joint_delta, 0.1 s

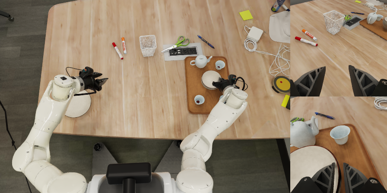R joints -54 -79 137 -59 -39 38 47, 574 -495 67, 76 -2 -65, -17 -97 -17, 11. L joints 48 -41 -51 -87 -47 46 -31, 554 157 192, 49 -60 -63, -70 -70 13, 40. Camera 32 -44 1266, 36 -1 -93, -4 -100 0

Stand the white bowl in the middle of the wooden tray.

R502502506518505484491489 L488510520500477490512501
